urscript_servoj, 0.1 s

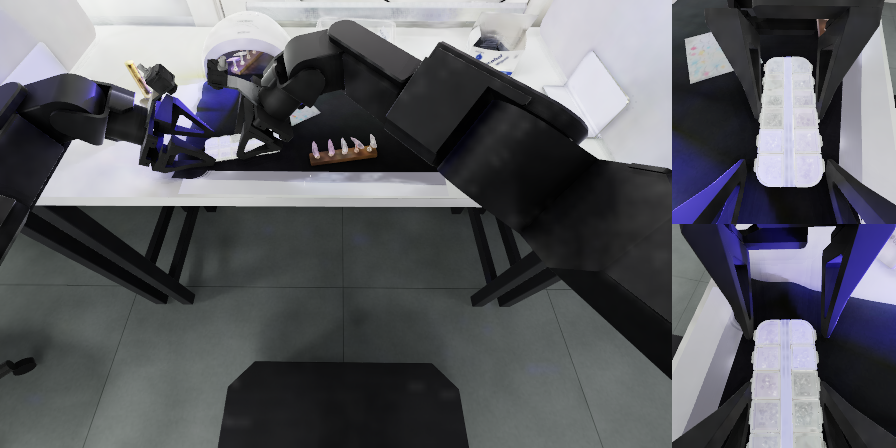R joints -63 -8 58 -38 -41 64 39, 598 186 17, -14 69 -71, 98 22 2, 52. L joints 38 -41 -26 65 56 -75 -47, 586 245 17, 19 -77 -61, -97 -23 -1, 62. Torso joints 140. Base. Camera 219 24 390, 50 0 -86, 1 -100 1
servoj([-1.0997, -0.1366, 1.0181, -0.6639, -0.7099, 1.1118, 0.6760]) # right
rq_move(124) # right
servoj([0.6660, -0.7109, -0.4509, 1.1351, 0.9829, -1.3100, -0.8271]) # left
rq_move(97) # left
set_torso([0.140])
set_base([0.000, 0.000, 0.0000])

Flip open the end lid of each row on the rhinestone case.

servoj([-1.0883, -0.1265, 1.0233, -0.6633, -0.7059, 1.1106, 0.6797]) # right
rq_move(148) # right
servoj([0.6638, -0.7109, -0.4509, 1.1351, 0.9829, -1.3100, -0.8271]) # left
rq_move(109) # left
set_base([0.000, 0.000, -0.0002])
